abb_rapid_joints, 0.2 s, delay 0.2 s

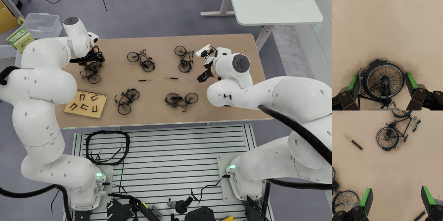R joints 18 -16 3 -157 1 173 -18, 476 -231 118, 49 18 -86, 59 -79 18, 81. L joints -10 25 10 -108 -6 133 -7, 632 399 4, 0 0 -100, 16 -99 0, 77. Camera -143 4 1028, 41 -2 -91, -5 -100 0
T_ROB_R: MoveAbsJ [18.1,-16.3,3.3,-157.5,0.9,172.7,-17.5], vmax, fine, tool0;
T_ROB_R: g_MoveTo 81.2;
T_ROB_L: MoveAbsJ [-9.8,25.1,10.3,-108.3,-5.7,132.9,-6.6], vmax, fine, tool0;
T_ROB_L: g_MoveTo 76.5;

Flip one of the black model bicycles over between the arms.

T_ROB_L: MoveAbsJ [-10.0,21.6,10.6,-106.8,-4.8,127.8,-7.1], vmax, fine, tool0;
T_ROB_L: g_MoveTo 36.3;
